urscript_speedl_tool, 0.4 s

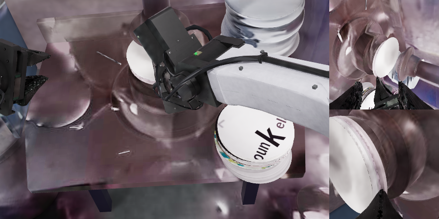R -33 567 487, -18 76 63, 17 65 -74, 0. L -232 452 431, 41 59 70, 28 -81 52, 38. Camera 705, -6 80 60, 100 8 0

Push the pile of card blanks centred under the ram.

speedl(in_tool([0.000, -0.020, 0.016, -0.01, 0.00, -0.01]), a=5) # right
rq_move(255) # right
speedl(in_tool([0.000, 0.000, 0.000, 0.00, 0.00, 0.00]), a=5) # left
rq_move(153) # left
